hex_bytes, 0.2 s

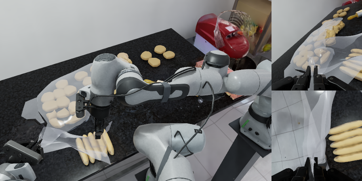R -156 800 523, -16 96 -25, -18 22 96, 10. L -393 800 493, 12 38 92, 86 42 -29, 9. Camera 1057, 0 72 70, 100 0 0

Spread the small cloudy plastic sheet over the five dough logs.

7E98237C169E8127CBFF08427FB8208AE918853FFF
